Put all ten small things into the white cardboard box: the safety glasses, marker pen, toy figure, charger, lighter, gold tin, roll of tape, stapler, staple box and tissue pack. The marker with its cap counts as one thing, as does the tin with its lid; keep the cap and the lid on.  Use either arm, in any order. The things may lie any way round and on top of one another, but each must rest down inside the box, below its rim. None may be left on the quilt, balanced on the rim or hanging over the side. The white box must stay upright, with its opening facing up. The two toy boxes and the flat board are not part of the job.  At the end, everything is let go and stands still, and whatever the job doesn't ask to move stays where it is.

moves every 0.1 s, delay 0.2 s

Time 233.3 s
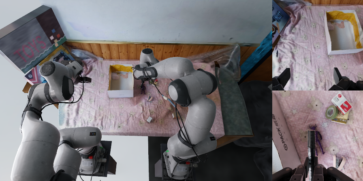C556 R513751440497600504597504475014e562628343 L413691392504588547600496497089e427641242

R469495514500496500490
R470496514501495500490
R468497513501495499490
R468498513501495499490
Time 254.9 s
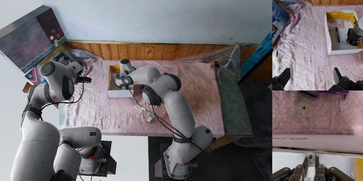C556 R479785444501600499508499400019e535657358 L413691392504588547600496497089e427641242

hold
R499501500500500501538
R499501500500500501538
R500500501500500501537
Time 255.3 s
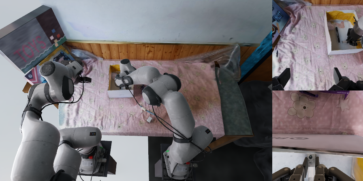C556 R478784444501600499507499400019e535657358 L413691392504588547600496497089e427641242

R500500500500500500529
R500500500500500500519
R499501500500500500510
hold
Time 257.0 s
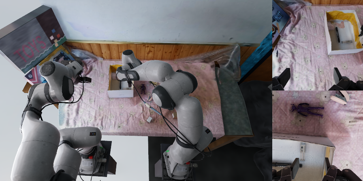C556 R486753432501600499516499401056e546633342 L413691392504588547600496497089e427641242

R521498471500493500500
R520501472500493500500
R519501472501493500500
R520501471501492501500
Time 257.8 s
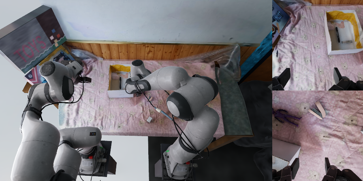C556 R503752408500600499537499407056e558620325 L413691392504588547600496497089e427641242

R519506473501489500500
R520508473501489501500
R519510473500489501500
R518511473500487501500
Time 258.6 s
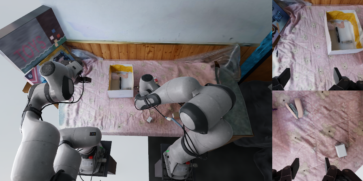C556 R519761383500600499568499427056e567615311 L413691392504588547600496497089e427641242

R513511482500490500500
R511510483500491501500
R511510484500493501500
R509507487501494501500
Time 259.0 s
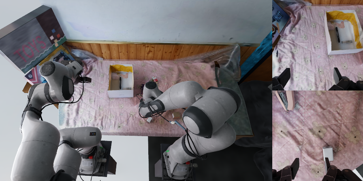C556 R524766374501600499580499439056e569615308 L413691392504588547600496497089e427641242

R507506490501495500500
R505504493501496500500
R504504494
R503502495
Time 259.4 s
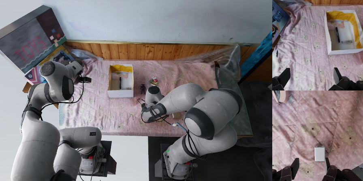C556 R527769369500600500584500445056e570614307 L413691392504588547600496497089e427641242

R504503495
R504503495
R504503495
R503502496
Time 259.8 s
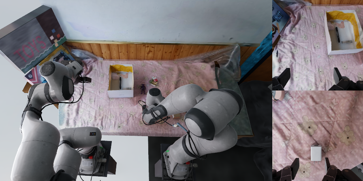C556 R529770367500600500584500446056e570614306 L413691392504588547600496497089e427641242

R501500498
hold
hold
hold
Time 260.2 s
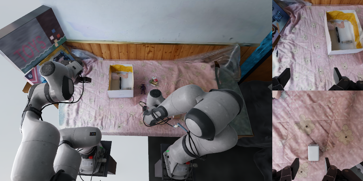C556 R530771366500600500584500446056e569615307 L413691392504588547600496497089e427641242

hold
R500512500
R500522500
R500520501
R499515502
R499511502
R500515500
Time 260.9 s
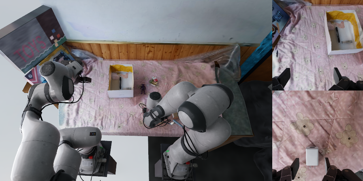C556 R530777366500600500584500446056e564616315 L413691392504588547600496497089e427641242

R499514501
R499509502
R499508502
R500508501
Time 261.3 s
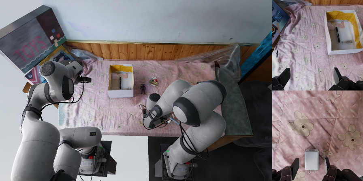C556 R530782366500600500584500446056e561618320 L413691392504588547600496497089e427641242

R500508501
R500508501
R499506502
R499503502
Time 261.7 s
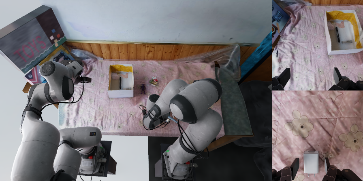C556 R530785366500600500584500446056e559619323 L413691392504588547600496497089e427641242

hold
hold
hold
R500500500499500500460
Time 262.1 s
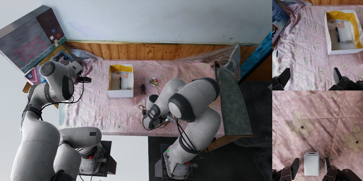C556 R530786366500600500584500446056e558620324 L413691392504588547600496497089e427641242

R500500500499500500460
R500500500500500500460
R500500500500500500460
R500500500500500500466
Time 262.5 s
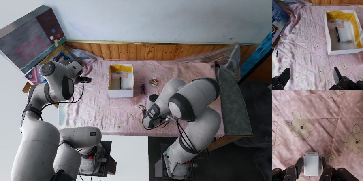C556 R530786366500600499584500446033e558620324 L413691392504588547600496497089e427641242

R500500500500500500469
R500500500500500500469
R500500500500500500469
hold
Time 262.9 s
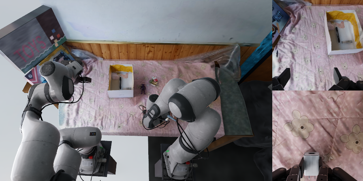C556 R530786366500600500584500446031e559619323 L413691392504588547600496497089e427641242

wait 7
R500494500
R500488500
R500473499
R501464499
R501475498
R501494498
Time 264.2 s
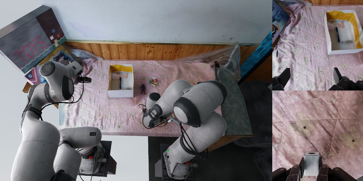C556 R529776367500600500584500446031e563617317 L413691392504588547600496497089e427641242

R500507499
R499503502
R499499501
hold
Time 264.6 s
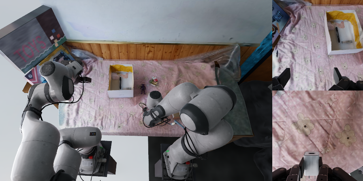C556 R530775366500600500584500446031e567615311 L413691392504588547600496497089e427641242

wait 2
R494494510500501500490
R488488520500502500490
R484484527500505500490
R485485526499506499490
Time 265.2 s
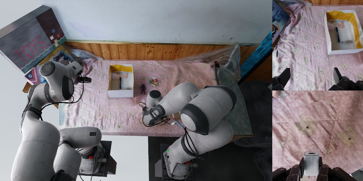C556 R527772370500600500583500445031e567615311 L413691392504588547600496497089e427641242

R485487526500507499490
R484487528500507500490
R484487527500507500490
R485486526499507499490
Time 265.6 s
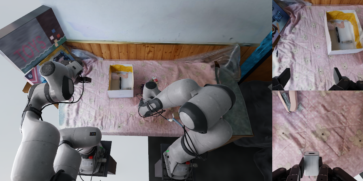C556 R521766382500600500577501437031e566616313 L413691392504588547600496497089e427641242

R484485527499507499490
R484486528500507499490
R484487528500507500490
R484488527500507500490
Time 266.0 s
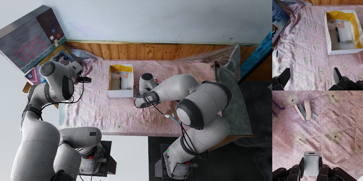C556 R515759393500600500570500429031e564617317 L413691392504588547600496497089e427641242

R485488528499507499490
R484489528499507499490
R484489530500507499490
R484490530500507500490
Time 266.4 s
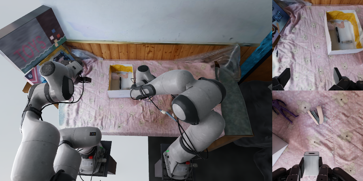C556 R508754404500600499562500422031e561619323 L413691392504588547600496497089e427641242

R485491529500507499490
R483492529500508499490
R483494530500508499490
R483494530500507499490
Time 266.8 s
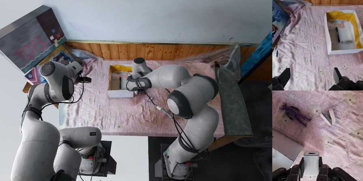C556 R502750415499600500554500416031e557622329 L413691392504588547600496497089e427641242

R484495531500507499490
R483495531500507499490
R483497531500508499490
R483498531500509500490
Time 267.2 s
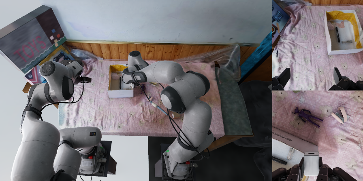C556 R495748427500600500545500411031e553627336 L413691392504588547600496497089e427641242

R483499531500509500490
R483499531500509499490
R482502531499510499490
R482504531499510499490
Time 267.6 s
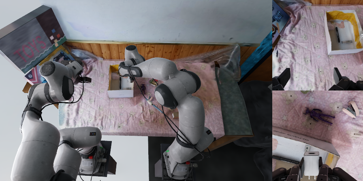C556 R489747440499600500533500405031e547635345 L413691392504588547600496497089e427641242

R484510530500511499490
R484514529500512499490
R486523522500510500490
R490528518500508500490
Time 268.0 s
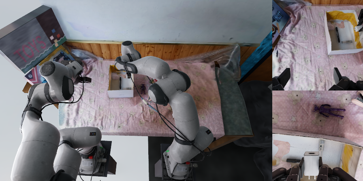C556 R481750453500600499515499401030e541648354 L413691392504588547600496497089e427641242

R496533511501504499490
R497534507
R498534504
R500531504
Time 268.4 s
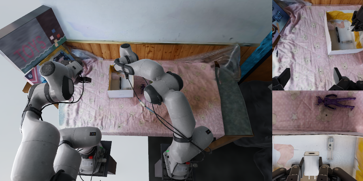C556 R478764458500600499508499400030e537658360 L413691392504588547600496497089e427641242

R500527503
R500522502
R500518502
R500514502
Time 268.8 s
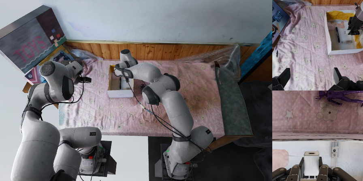C556 R478776458500600499508499400030e535664362 L413691392504588547600496497089e427641242

R499508502
R499507502
R500507501
R500510501
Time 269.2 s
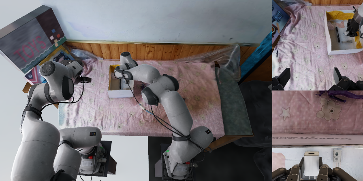C556 R478780459500600500508500400030e535667363 L413691392504588547600496497089e427641242

R500509502
R500508502
R500507501
R500506501
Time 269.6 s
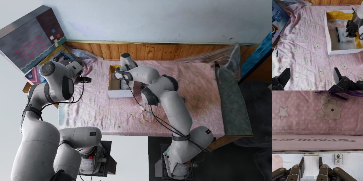C556 R478783458500600499508499400030e534668363 L413691392504588547600496497089e427641242

R500503502
R499501502
hold
hold
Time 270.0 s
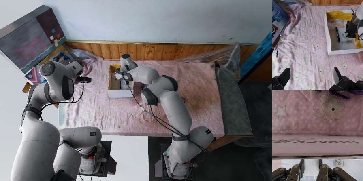C556 R478784458500600500508500400030e534669363 L413691392504588547600496497089e427641242

R500501500500500500536
R500500501500500500536
R501500501500500500536
R501501501500500500528
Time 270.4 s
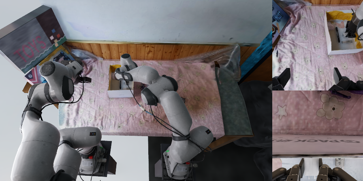C556 R478784459500600500508500400039e534670364 L413691392504588547600496497089e427641242

R501501500500500500518
R500501500500500500510
hold
hold
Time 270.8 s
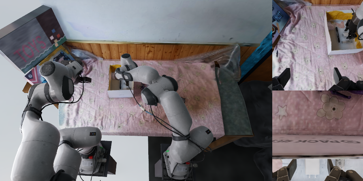C556 R478784459500600500508500400066e534669364 L413691392504588547600496497089e427641242

hold
R500488500
R500475500
R502454498
R504445497
R514445490500498499500
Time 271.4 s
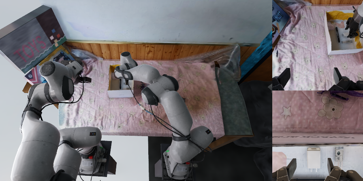C556 R478777459499600500508500400067e535665362 L413691392504588547600496497089e427641242

R523451484500496499500
R529469480500493499500
R528482481500490500500
R527496482500489500500
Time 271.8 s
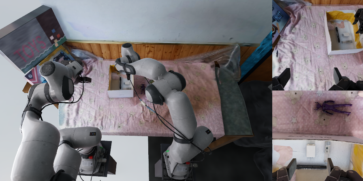C556 R485753454500600499514499401067e541649355 L413691392504588547600496497089e427641242

R528498481501488500500
R529498479501488500500
R529500478501488500500
R529505479500486500500
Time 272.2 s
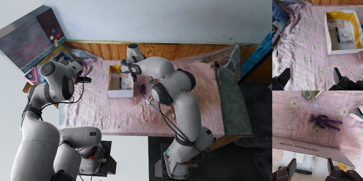C556 R496751445500600499531499405067e547638348 L413691392504588547600496497089e427641242

R529506480500485500500
R529507480501484501500
R528508480501483501500
R526511480501482500500
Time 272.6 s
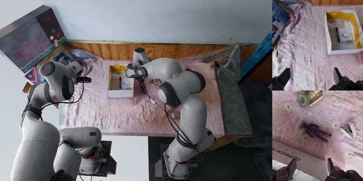C556 R506753438500600499549499413067e553631343 L413691392504588547600496497089e427641242

R525513482500482500500
R524514483500481500500
R524514484501481500500
R522515484501482500500
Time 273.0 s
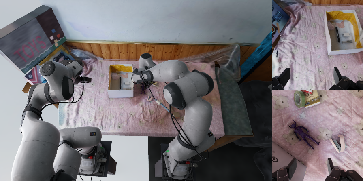C556 R518759429500600499574499433067e558627339 L413691392504588547600496497089e427641242

R520516484500482500500
R513510491500489501500
R511508494501494501500
R509508492501495500500
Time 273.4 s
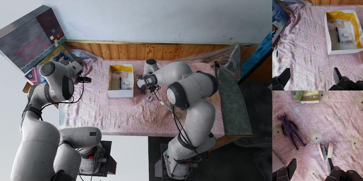C556 R526765423500600499587499451067e561625337 L413691392504588547600496497089e427641242

R511510490500496500500
R509507494500496500500
R507504496500496500500
R505504496
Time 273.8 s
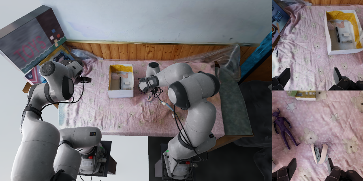C556 R530768420500600499591499458067e562625337 L413691392504588547600496497089e427641242

R505504495501498500500
R506504496501497500500
R506504496
R505503497500498500500
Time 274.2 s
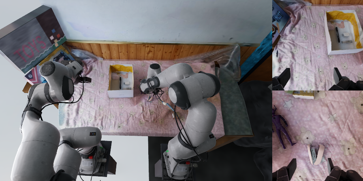C556 R531770419500600499592500461067e562625337 L413691392504588547600496497089e427641242

R503501498
hold
hold
hold
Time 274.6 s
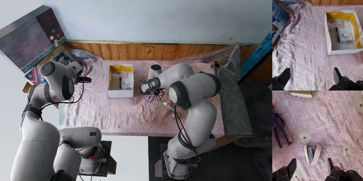C556 R533771418500600499593500463067e563625337 L413691392504588547600496497089e427641242

hold
hold
hold
hold
hold
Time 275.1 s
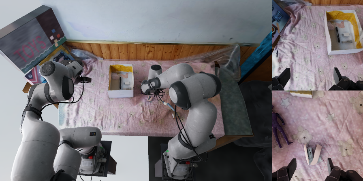C556 R533771418500600499593500463067e563625338 L413691392504588547600496497089e427641242

R500512500
R500522500
R499520501
R499515502
R500511502
R500516501
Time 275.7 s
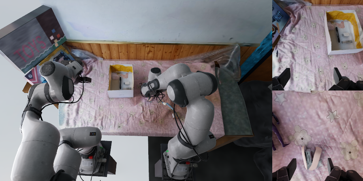C556 R533778417500600500593500463067e562628342 L413691392504588547600496497089e427641242

R500515502
R500509502
R500507502
R500508502
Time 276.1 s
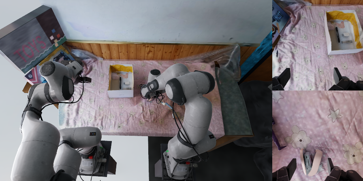C556 R533783417500600499593500463067e561630345 L413691392504588547600496497089e427641242

R500509502
R500508501
R500506501
R500504502
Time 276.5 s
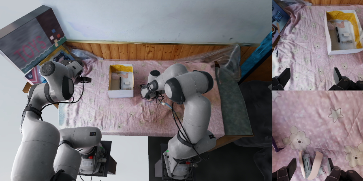C556 R533786417500600499593500463067e560632347 L413691392504588547600496497089e427641242

R500501502
hold
hold
hold
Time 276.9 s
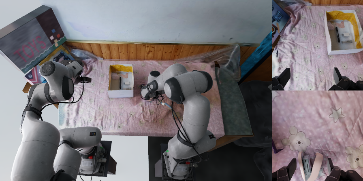C556 R533787417500600500593500463067e560632347 L413691392504588547600496497089e427641242

hold
R500501501500500500460
R500501500500500500460
R500501500500500500460
R500500500500500500460
R500500500500500500460
